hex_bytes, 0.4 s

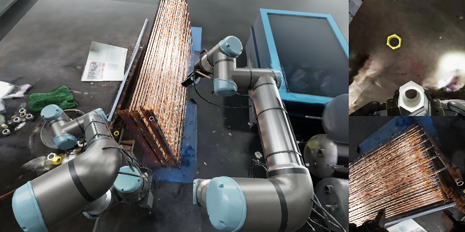R 82 677 616, -40 87 30, -60 1 -80, 87. L -495 974 409, 0 100 0, -91 0 -42, 40. Camera 1037, 2 86 52, 100 -2 0

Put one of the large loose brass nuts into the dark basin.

8008008008008008000096808577647FF800CFFFFF
